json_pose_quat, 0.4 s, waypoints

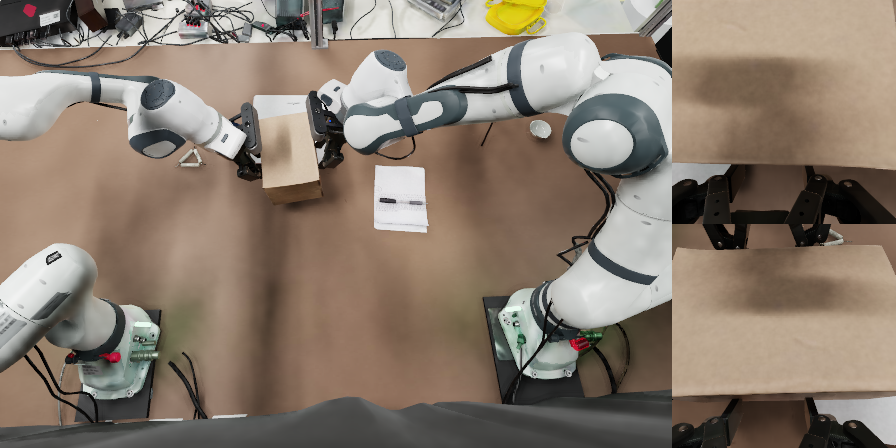R 426 12 139, -4 43 -90, 99 11 0, 61. L 408 172 132, 9 -41 -91, -99 -13 -4, 60. Camera -150 -2 1039, 38 -2 -92, -4 -100 1
{"right": {"position": [0.426, 0.012, 0.139], "rotation": [0.164, -0.652, -0.725, -0.150], "gripper": 0.061}, "left": {"position": [0.408, 0.172, 0.132], "rotation": [0.127, 0.732, -0.647, 0.172], "gripper": 0.060}}

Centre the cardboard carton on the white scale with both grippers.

{"right": {"position": [0.545, 0.044, 0.138], "rotation": [0.182, -0.645, -0.725, -0.159]}, "left": {"position": [0.532, 0.149, 0.141], "rotation": [0.161, 0.724, -0.647, 0.180]}}
